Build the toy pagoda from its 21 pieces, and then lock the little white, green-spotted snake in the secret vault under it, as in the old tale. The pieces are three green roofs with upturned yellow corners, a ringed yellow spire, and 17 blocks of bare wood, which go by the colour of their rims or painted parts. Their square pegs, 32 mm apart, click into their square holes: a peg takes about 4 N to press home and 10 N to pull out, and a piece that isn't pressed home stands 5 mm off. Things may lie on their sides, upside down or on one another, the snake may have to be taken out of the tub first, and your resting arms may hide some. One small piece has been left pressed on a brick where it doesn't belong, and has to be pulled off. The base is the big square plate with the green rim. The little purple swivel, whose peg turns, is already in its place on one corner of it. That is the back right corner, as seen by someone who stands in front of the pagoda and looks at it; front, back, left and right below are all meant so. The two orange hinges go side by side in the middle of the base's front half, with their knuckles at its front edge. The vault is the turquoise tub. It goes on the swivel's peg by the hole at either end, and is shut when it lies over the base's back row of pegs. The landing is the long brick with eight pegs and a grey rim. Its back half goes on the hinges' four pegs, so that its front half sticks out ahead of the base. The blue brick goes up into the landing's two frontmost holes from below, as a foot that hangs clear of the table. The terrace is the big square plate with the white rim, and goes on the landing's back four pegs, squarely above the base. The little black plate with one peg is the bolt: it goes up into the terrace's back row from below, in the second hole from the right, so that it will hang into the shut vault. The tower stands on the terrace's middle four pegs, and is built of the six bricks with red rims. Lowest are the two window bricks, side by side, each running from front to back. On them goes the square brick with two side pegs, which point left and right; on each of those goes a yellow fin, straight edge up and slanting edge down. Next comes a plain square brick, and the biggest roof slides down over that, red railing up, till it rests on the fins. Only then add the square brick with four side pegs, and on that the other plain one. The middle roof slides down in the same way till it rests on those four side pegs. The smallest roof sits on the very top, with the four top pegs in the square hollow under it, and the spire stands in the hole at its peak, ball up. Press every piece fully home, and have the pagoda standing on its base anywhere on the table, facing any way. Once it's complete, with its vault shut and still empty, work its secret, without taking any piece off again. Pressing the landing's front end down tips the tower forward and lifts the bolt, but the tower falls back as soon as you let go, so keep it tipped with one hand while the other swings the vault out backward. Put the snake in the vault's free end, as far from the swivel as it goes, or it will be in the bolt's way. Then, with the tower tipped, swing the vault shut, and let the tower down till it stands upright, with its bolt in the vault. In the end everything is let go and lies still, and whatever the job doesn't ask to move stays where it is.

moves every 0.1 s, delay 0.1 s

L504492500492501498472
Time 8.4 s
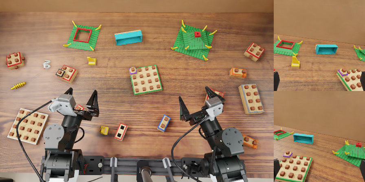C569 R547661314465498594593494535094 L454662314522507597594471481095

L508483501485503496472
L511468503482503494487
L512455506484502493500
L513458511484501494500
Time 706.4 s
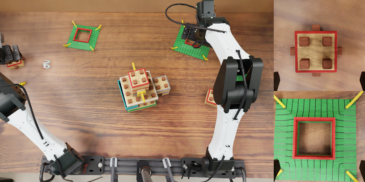C569 R570694387516587546594501466094 L361693365491594532593496537094

R496500506
R497500506
R496500506
R496500506
R496500506
R497500506
R496500506
R497501504
R498501503
R498500503
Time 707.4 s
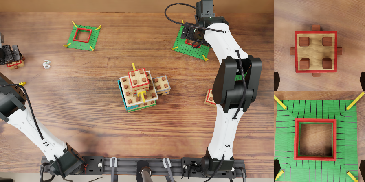C569 R569694387516587547594501465094 L361693365491594532593496537094

R498501503
R498501503
R498501503
R498501503
R498501503
R498500502
R499499502
hold
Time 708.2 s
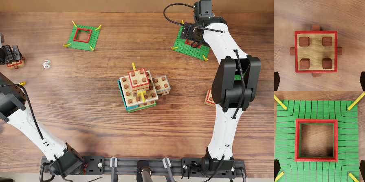C569 R569694388517587547594500465094 L361693365491594532593496537094

hold
hold
hold
R501508506
R501516511
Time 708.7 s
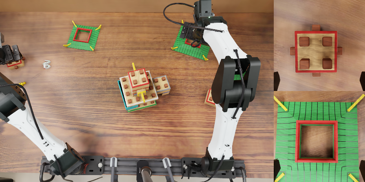C569 R569694389518586547594500465094 L361693365491594532593496537094

R502524513
R503525512
R504519510
R504509507
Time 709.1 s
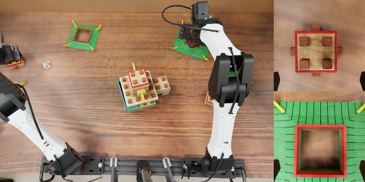C569 R569702393518587547594500465094 L361693365491594532593496537094

R506505506
R506505507
R506508506
R506510504
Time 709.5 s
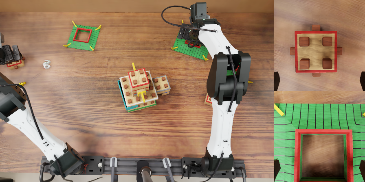C569 R569704395518586548594500465094 L361693365491594532593496537094

R506507503
R506505504
R506505505
R507506505
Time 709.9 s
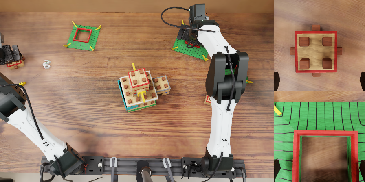C569 R569707396518586547594500465094 L361693365491594532593496537094

R507506503
R507504501
R507504500
R507504500
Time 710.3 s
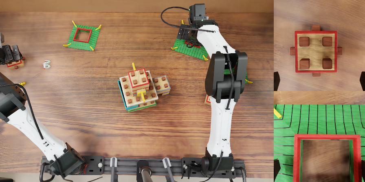C569 R569707397518586548594500465094 L361693365491594532593496537094

R507504500
R507504500
R507504499
R506504499
R506504499
R507504499
R507504499
R507504499
R507504499
R506504499
R506503499
R504503499
R502502499
hold
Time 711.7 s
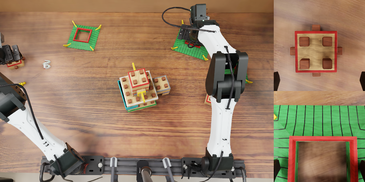C569 R570708397518586548594500465094 L361693365491594532593496537094

hold
R501501499
R501501499
hold
R501501499
R501501499
R501501499
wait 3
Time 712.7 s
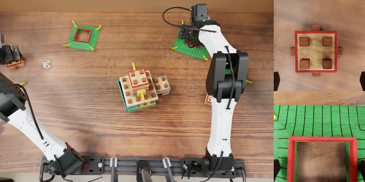C569 R570708397517586548594500465094 L361693365491594532593496537094

R500501499500500500460
R500502498500500500460
R499505496499500500460
R499506495499500500460
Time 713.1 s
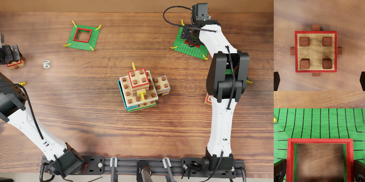C569 R571707398517586549594501465076 L361693365491594532593496537094

R499506495499500500460
R499506495
R499506494
R499505495
R499505495
R499505495
R499505495
R499506495
R499492495
R499477495
R488459493499498500490
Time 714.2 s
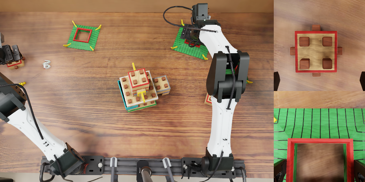C569 R571707398517586549594501465076 L361693365491594532593496537094

R478440493502496500490
R464430492506494502490
R465435499509494502490
R454426499512492503490
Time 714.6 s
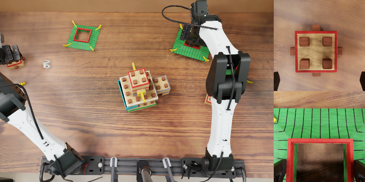C569 R567702392516590541595498468076 L361693365491594532593496537094

R451424492512492504490
R462433494511494504490
R458430490511493504490
R456433480509493504490
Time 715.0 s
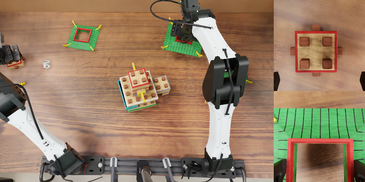C569 R554690390510588546597501477076 L361693365491594532593496537094

R450430474509492505490
R460438481509494505490
R462440475508494506490
R462443469506493505490
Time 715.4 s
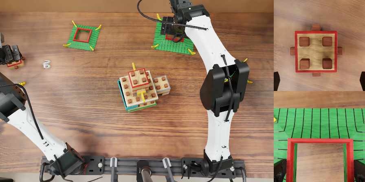C569 R540678385504587550599504486076 L361693365491594532593496537094

R459439460506492506490
R465446469507493506490
R466445467507493506490
R468448460505493505490
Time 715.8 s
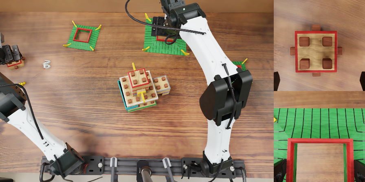C569 R529667377496586551600507495076 L361693365491594532593496537094

R465445451505492506490
R464446450506491506490
R470452452504492506490
R477461455502493505490
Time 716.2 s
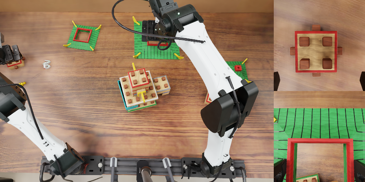C569 R518656364489585551599510505076 L361693365491594532593496537094

R485472468502495504490
R485477465500495503490
R485480459498494502490
R482480452497493502490
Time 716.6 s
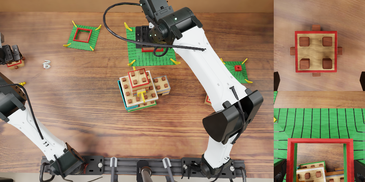C569 R512653354486587547599510511076 L361693365491594532593496537094

R485478462499494503490
R489478463499495503490
R492481464499495503490
R491481463499495503490
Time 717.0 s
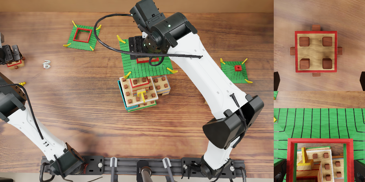C569 R507652344484590541598509518076 L361693365491594532593496537094

R492482465499495503490
R494483472500497503490
R497489479501498503490
R500493483501499503490
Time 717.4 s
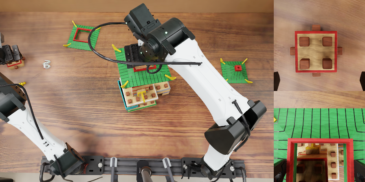C569 R504652336482592536597510522076 L361693365491594532593496537094

R500493486502500503490
R499491488503500503490
R499490488503500504490
R499490489503500504490
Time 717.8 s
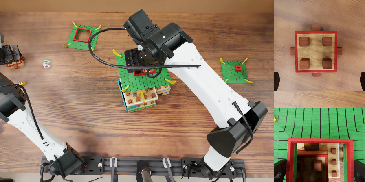C569 R505656334483592534597509523076 L361693365491594532593496537094

R500491489503499504490
R499489490503499504490
R499486490503499504490
R498483491504500504490
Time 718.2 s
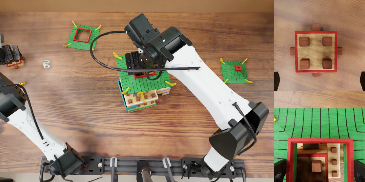C569 R505658333483593534597509523076 L361693365491594532593496537094

R498484491504500504490
R498484492504500504490
R499484492503500503490
R499483492503500503490
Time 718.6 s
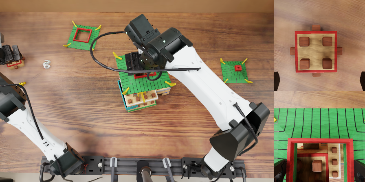C569 R505658333483592534597510523076 L361693365491594532593496537094

R499483492503500503490
R499483492503500503490
R498483492503500503490
R499483492503500503490
R499483492503500503490
R499483492503499503490
R498483492503499503490
R498483492503500503490
R499483492503500503490
R499483492503500503490
R499483492503499503490
R499483492503499503490
R499483492503500503490
R499483492503500503490
R499483492503500503490
R498483492503499503490
R499483492503499503490
R499483492503500503490
R499483492503500503490
R498483492503500503490
R499483492503499503490
R499483492503499503490
R498483492503499503490
R499483492503500503490
R498483492503500503490
R499483492503500503490
R499483492503499503490
R498483492503499503490
R498483492503499503490
R499483492503500503490
R499483492503500503490
R498483492503500503490
R498483492503499503490
R499483492503499503490
R499483492503499503490
R499483492503500503490
R498483492503500503490
R498483492503500503490
R499483492503499503490
R498483492503499503490
R498483492503499503490
R498483492503500503490
R499483492503500503490
R498483492503500503490
R495485489504498504490
R493487487504497504490
R492489485504497504490
R493490484504497503490
R495493486503498503490
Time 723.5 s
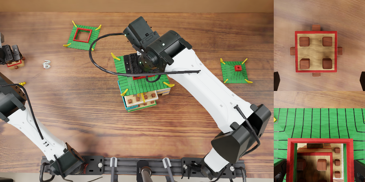C569 R503658332481592535596511525076 L361693365491594532593496537094

R496495488503499503490
R498495491503500503490
R498492491503500503490
R499490492503500502490
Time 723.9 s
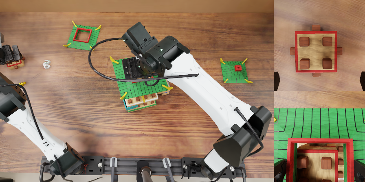C569 R502660330480591535596511526076 L361693365491594532593496537094

R499490492502500502490
R499490492
R499490492
R499490492502500502490
R499490492502500502490
R499490493
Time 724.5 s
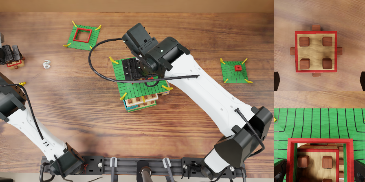C569 R502660329479591536596512526076 L361693365491594532593496537094

R500491497
R501494499
R501496500
R502496500
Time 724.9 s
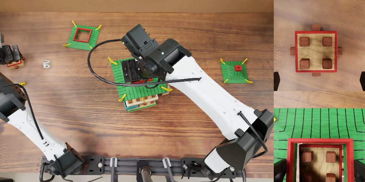C569 R501658328478591536596513526076 L361693365491594532593496537094

R502496500
R501496500
R501496500
R501496500
R501496500
R502496500
R501496500
R501497500
R501498500
R501498501
R501498501
R501498501
R501498501
R501498501
R501498500
R501498500
R501498500
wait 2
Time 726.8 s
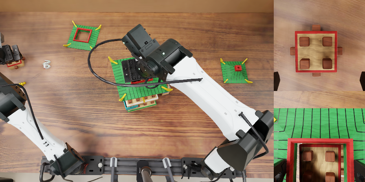C569 R501658328478590537596512526076 L361693365491594532593496537094

hold
R501499501
R501499502
R500499502
R500499502
R500501502
R500502502
R500504501
R500506501
R499506500
R498504500
R498503498
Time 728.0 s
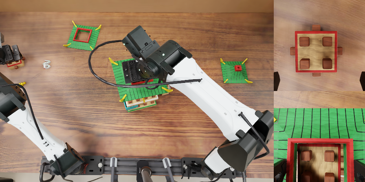C569 R501659328479590537596512526076 L361693365491594532593496537094

R496502497
R496502496
R495501494
R495502493
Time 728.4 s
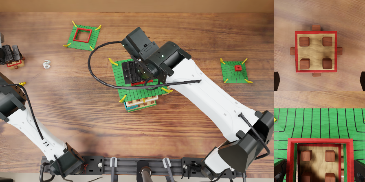C569 R501659328479590538596511526076 L361693365491594532593496537094

R494502492
R494502491
R494503490
R493503491
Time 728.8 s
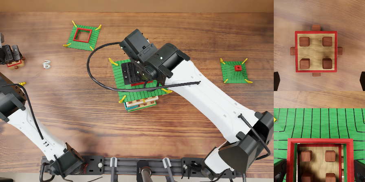C569 R501659327481590540596510525076 L361693365491594532593496537094

R493505491498498502490
R493506492498498502490
R494507492497498502490
R495508492498498501490
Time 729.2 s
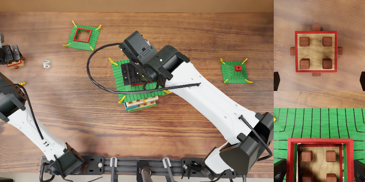C569 R501659327481589541596509525076 L361693365491594532593496537094

R495509493500498500490
R496509492501498498490
R496509493502498497490
R497510494503498497490
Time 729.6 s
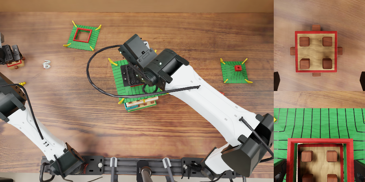C569 R501660328482588545596507525076 L361693365491594532593496537094

R498510495503499497490
R498510496503499496490
R498511496503499496490
R498514496501498497490
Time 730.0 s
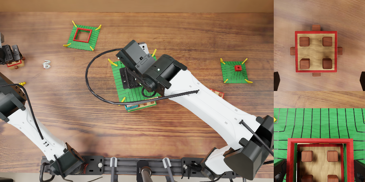C569 R501661327484585550597503526076 L361693365491594532593496537094

R498514497
R498512496
R499512496
R499513496498499499490
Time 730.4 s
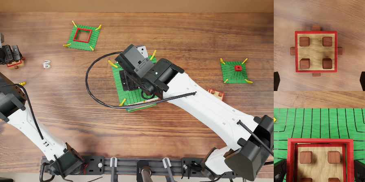C569 R501663327485585551597501526076 L361693365491594532593496537094

R499515496497499498490
R499518496496499497490
R499521497496499497490
R500523496496498497490
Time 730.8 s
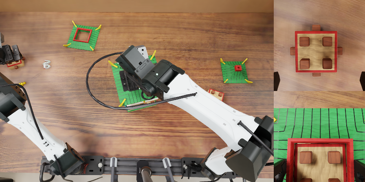C569 R501664327484584552596502526076 L361693365491594532593496537094

R500521496496498497490
R500517496496499497490
R499514497496499498490
R499514497496499498490
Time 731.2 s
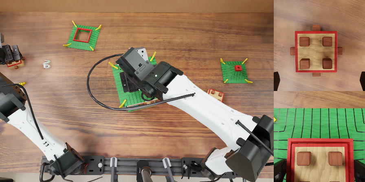C569 R501666327485584551596501526076 L361693365491594532593496537094

R499514497496499498490
R499514496496499498490
R499514497496499498490
R499514497496499498490
R499514496496499498490
R499514496496499498490
R499514497496499498490
R499514497496499498490
R499514496496499498490
R499514496496499498490
R499514497496499498490
R499514497496499498490
R499514496496499498490
R499514496496499498490
R499514497496499498490
R499514496496499498490
R499514496496499498490
R499514497496499498490
R499514497496499498490
R499514496496499498490
R499514496496499498490
R500515496496499497490
R500517496495498497490
R500518495495498497490
R500520494494498496490
R500519495494499497490
R500519495495499497490
R500519495495499497490
R500519495495499496490
R500518495494498496490
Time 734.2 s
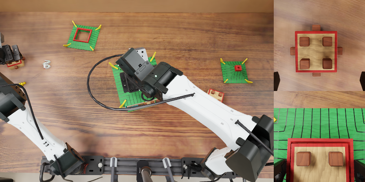C569 R501666327485584551596501526076 L361693365491594532593496537094

R500518495495498497490
R500518495495499497490
R500518495494499497490
R500517495495499497490
R500517495495499497490
R500517495495499497490
R500517495495499497490
R500517495495499497490
R500517495495498497490
R500517495495499497490
R500515496495499497490
R500513496496499497490
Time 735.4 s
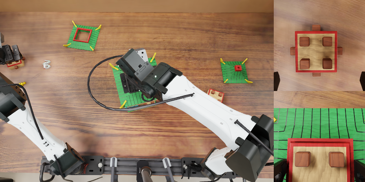C569 R501667327485585551596501527076 L361693365491594532593496537094

R500513497496499497490
R500513497496499497490
R499513497496499497490
R499513497496499497490
R499513497496499497490
R499513497496499498490
R499513497496499498490
R499507497498499499490 L496507505
R499502497499500500490 L493514509501500501500
R500502497499500499518 L490523514
R500503497499500499518 L490534515
R499496495500500501516 L494540513
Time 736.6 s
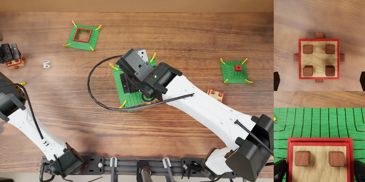C569 R501668326486585550596500527085 L359694367489593535593498537094

R498487496502500503500 L496537511
R501476491502500503500 L497528511
R503464487502500503500 L498522511
R511453492504503504500 L499517509
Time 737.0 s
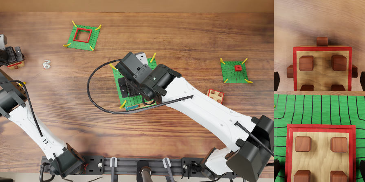C569 R503668322488588546596498528093 L357703369490594534593497537094

R517447500505505506500 L501515507
R516454505506506506500 L501513506
R523466513506508506500 L501512506
R533477521504510504500 L501513505
